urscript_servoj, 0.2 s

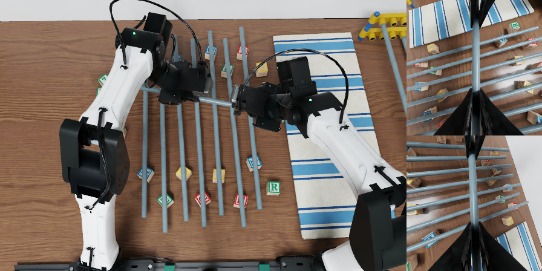R joints 15 97 68 -30 -23 -61, 382 -83 148, 37 49 -79, 93 -21 30, 12. L joints -15 126 113 -71 35 88, 411 47 152, -7 -58 -81, -97 22 -8, 12. Camera 17 31 925, 35 0 -94, -1 -100 0
servoj([0.2696, 1.6889, 1.1787, -0.5195, -0.4069, -1.0711]) # right
rq_move(225) # right
servoj([-0.2647, 2.2025, 1.9714, -1.2427, 0.6179, 1.5403]) # left
rq_move(225) # left

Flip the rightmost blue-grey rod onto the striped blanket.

servoj([0.2735, 1.6791, 1.1800, -0.5279, -0.3998, -1.0707]) # right
rq_move(255) # right
servoj([-0.2659, 2.1919, 1.9594, -1.2299, 0.6169, 1.5390]) # left
rq_move(255) # left
